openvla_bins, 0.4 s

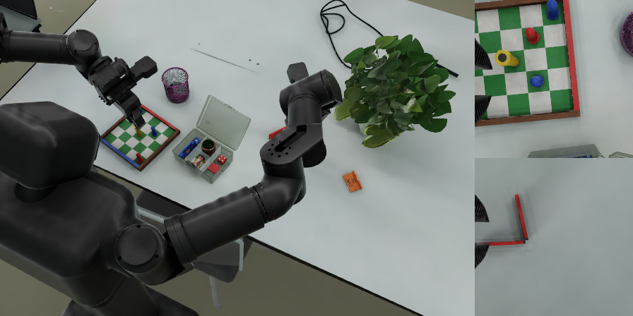R 175 -102 1358, -11 21 97, 96 -25 16, 20. L -307 -109 1358, 8 46 88, 70 60 -38, 25. Camera 1236, 0 -51 -86

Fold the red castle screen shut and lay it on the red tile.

135 131 134 128 125 124 54 128 128 128 128 128 128 67
